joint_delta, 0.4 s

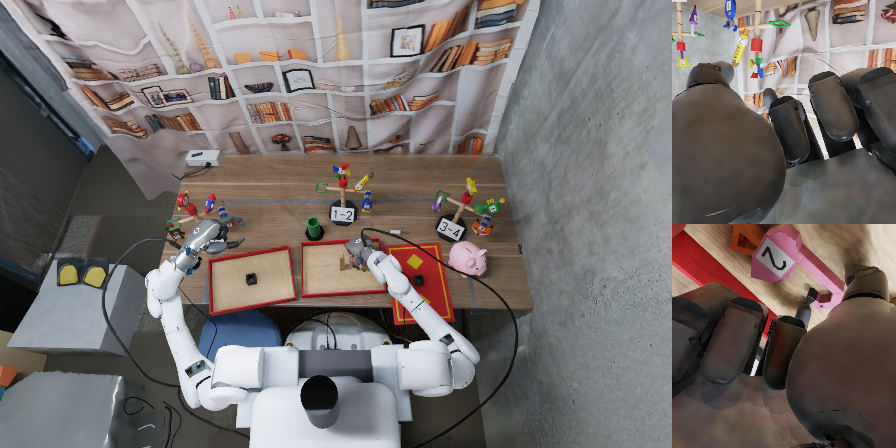R joints -53 -36 -32 -115 -64 -7 43, 481 -74 20, 2 -1 -100, -97 -24 -2, 45, tips -41 -137 235, -39 -192 235, -9 -140 134, 11 -142 126, 27 -153 114. L joints 66 25 -37 -104 1 -39 -50, 448 299 328, 26 -77 -58, 92 2 39, 37, tips -42 146 228, -41 191 229, -13 148 138, 9 151 137, 24 157 120. Camera -110 -33 1416, 47 2 -88, 0 -100 -2

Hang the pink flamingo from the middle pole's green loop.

R503505494507497503496455t504492498i503508498 L500500500500500500500502t500500500i500499500
